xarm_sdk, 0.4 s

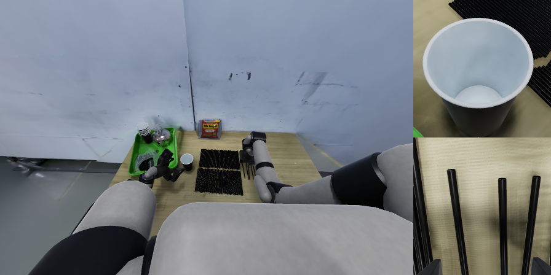R 508 -168 25, 11 -1 -99, -10 -100 0, 46. L 440 218 103, 64 -58 -50, -67 -75 1, 89. Base. Camera 65 61 699, 69 1 -72, 2 -100 0
right.set_servo_cartesian([507.9, -168.4, 25.5, -179.7, -6.4, -5.8])
right.set_gripper_position(433)
left.set_servo_cartesian([439.8, 217.9, 103.2, 179.2, -60.2, -41.1])
left.set_gripper_position(845)
base.move(0.0, 0.0, 0.0)

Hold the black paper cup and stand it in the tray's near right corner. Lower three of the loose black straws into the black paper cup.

right.set_servo_cartesian([509.8, -169.4, 24.9, -179.8, -6.5, -5.8])
right.set_gripper_position(442)
left.set_servo_cartesian([460.0, 191.7, 85.9, 178.4, -60.0, -40.7])
base.move(-0.3, 0.0, 0.0)
